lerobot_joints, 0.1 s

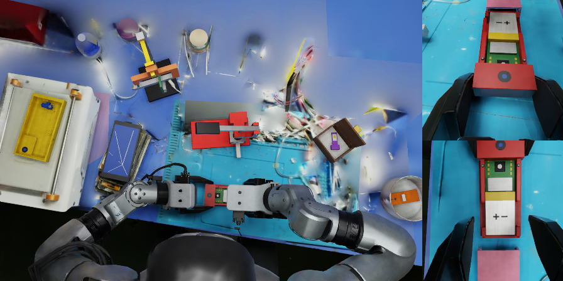R joints -41 -59 51 -49 23 65 36, 148 -73 54, 0 42 -91, 100 -2 -2, 47. L joints -22 52 -55 -1 -19 -12 -36, 150 9 12, 1 -90 -44, -100 0 -2, 50. Camera 159 8 873, 14 0 -99, 4 -100 1
{"right_j1.pos": -41.0, "right_j2.pos": -58.7, "right_j3.pos": 51.0, "right_j4.pos": -48.8, "right_j5.pos": 22.8, "right_j6.pos": 64.8, "right_j7.pos": 35.9, "right_grip.pos": 58, "left_j1.pos": -21.5, "left_j2.pos": 51.8, "left_j3.pos": -54.6, "left_j4.pos": -1.3, "left_j5.pos": -19.2, "left_j6.pos": -12.3, "left_j7.pos": -36.2, "left_grip.pos": 61}

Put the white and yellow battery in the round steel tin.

{"right_j1.pos": -40.9, "right_j2.pos": -58.2, "right_j3.pos": 51.8, "right_j4.pos": -48.4, "right_j5.pos": 21.9, "right_j6.pos": 64.4, "right_j7.pos": 35.2, "right_grip.pos": 57, "left_j1.pos": -21.5, "left_j2.pos": 51.8, "left_j3.pos": -54.6, "left_j4.pos": -1.3, "left_j5.pos": -19.2, "left_j6.pos": -12.3, "left_j7.pos": -36.2, "left_grip.pos": 42}
